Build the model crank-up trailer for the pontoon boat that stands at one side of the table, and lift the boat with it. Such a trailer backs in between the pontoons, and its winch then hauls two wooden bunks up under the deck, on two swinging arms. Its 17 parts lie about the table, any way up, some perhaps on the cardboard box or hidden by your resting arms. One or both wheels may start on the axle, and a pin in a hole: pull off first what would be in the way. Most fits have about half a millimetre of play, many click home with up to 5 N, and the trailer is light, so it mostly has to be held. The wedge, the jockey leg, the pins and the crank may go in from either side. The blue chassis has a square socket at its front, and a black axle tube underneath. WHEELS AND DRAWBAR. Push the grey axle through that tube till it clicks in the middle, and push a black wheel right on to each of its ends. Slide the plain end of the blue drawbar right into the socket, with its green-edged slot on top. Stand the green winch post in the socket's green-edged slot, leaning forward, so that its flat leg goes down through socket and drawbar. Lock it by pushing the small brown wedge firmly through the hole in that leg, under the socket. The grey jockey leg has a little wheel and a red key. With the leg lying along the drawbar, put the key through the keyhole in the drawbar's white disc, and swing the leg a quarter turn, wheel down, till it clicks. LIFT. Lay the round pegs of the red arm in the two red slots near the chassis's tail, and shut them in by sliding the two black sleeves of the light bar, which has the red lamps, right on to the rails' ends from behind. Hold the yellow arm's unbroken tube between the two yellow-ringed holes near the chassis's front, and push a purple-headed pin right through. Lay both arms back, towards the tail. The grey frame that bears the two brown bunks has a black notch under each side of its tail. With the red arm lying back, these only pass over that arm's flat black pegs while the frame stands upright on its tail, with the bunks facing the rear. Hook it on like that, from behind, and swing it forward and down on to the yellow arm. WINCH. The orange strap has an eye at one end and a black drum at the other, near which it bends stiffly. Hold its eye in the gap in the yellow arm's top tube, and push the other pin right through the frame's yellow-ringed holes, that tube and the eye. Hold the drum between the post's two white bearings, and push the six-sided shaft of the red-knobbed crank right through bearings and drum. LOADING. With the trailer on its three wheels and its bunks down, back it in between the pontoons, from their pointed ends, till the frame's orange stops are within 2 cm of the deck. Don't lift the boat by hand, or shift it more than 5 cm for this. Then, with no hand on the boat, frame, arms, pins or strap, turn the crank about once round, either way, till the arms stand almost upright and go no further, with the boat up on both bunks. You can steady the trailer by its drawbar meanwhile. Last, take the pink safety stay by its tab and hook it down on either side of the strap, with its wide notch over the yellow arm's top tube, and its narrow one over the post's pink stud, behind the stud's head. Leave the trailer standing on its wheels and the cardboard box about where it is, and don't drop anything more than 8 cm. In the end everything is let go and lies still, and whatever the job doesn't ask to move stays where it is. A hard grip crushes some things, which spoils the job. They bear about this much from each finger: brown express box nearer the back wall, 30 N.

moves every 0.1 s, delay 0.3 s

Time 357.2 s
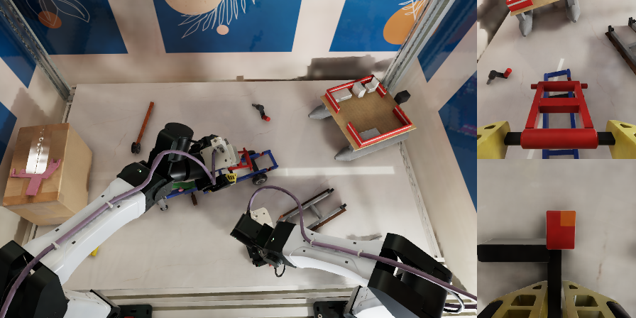C562 R517724301495597525594496533008 L495674342572556542532527409067

R500492500
R500485500
R501478501
R500472502
R498473503
R497478503
R499484502
R499487502
R498486502
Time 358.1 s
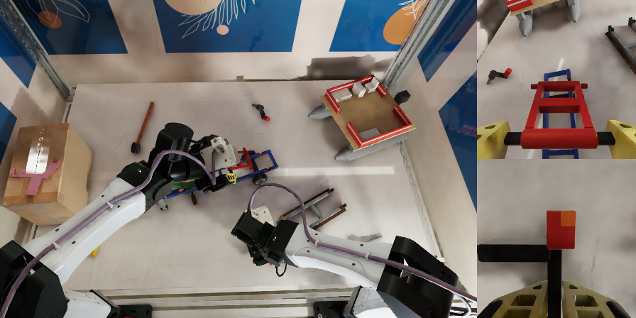C562 R517721301495597525594496533008 L495674342572556542532527409067

R497488503
R499491502
R501497501
hold
hold
